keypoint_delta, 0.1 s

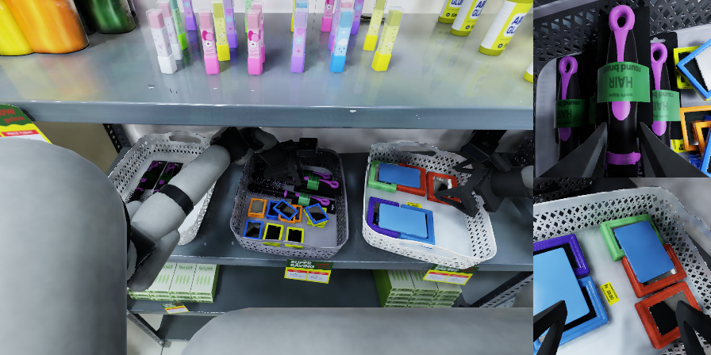R 399 418 394, -38 67 64, 69 -26 68, 86. L 82 501 485, 62 79 -5, -26 14 -96, 25. Base. Camera 547, 0 72 70, 100 0 0

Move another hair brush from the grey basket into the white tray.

R500500500497501497503499503 L500478500505497520494503479 B500500500
